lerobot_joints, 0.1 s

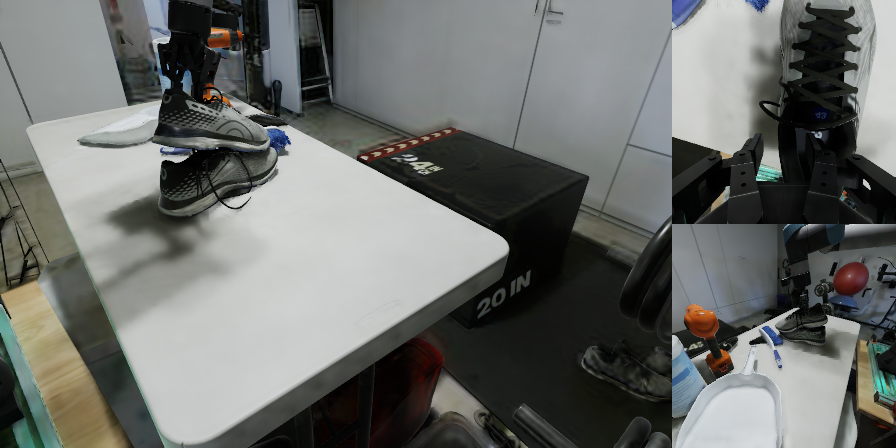R joints -172 -75 81 -77 -93 -11, 495 190 197, -30 -10 -95, 33 -94 -1, 40. Camera 139 -602 435, 57 61 -55, 73 -69 0
{"j1.pos": -172.1, "j2.pos": -75.4, "j3.pos": 80.6, "j4.pos": -77.2, "j5.pos": -93.3, "j6.pos": -10.9, "grip.pos": 47}

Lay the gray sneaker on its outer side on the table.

{"j1.pos": -172.3, "j2.pos": -76.6, "j3.pos": 85.9, "j4.pos": -81.7, "j5.pos": -93.5, "j6.pos": -11.1, "grip.pos": 47}
